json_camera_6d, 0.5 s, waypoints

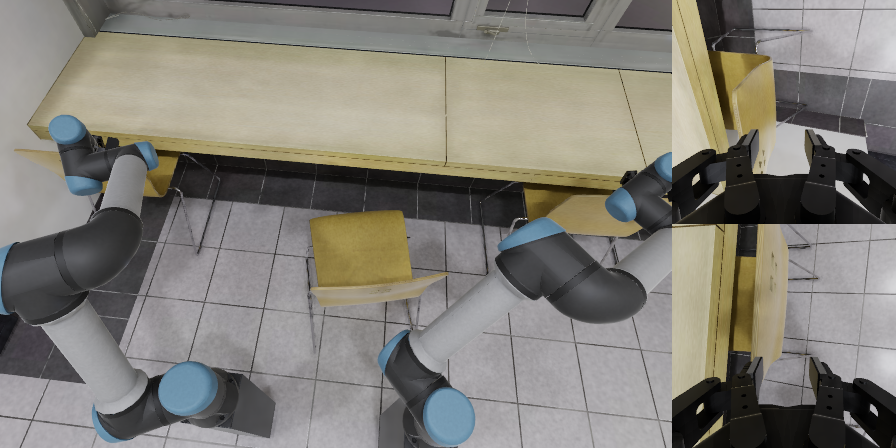R 869 -70 1232, 23 23 94, -2 97 -23, 42. L -743 -185 1278, -27 17 95, -11 97 -21, 42. Camera 1213, 0 -49 -87
{"right": {"position": [0.869, -0.070, 1.232], "rotation": [0.972, -0.035, -0.231, -0.020, 0.972, -0.232], "gripper": 0.042}, "left": {"position": [-0.743, -0.185, 1.278], "rotation": [0.958, 0.156, 0.241, -0.106, 0.973, -0.207], "gripper": 0.042}}

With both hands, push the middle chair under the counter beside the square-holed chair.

{"right": {"position": [0.738, -0.030, 1.198], "rotation": [0.998, -0.057, -0.035, 0.046, 0.965, -0.260], "gripper": 0.042}, "left": {"position": [-0.570, -0.112, 1.227], "rotation": [0.980, 0.117, 0.162, -0.081, 0.974, -0.213], "gripper": 0.042}}
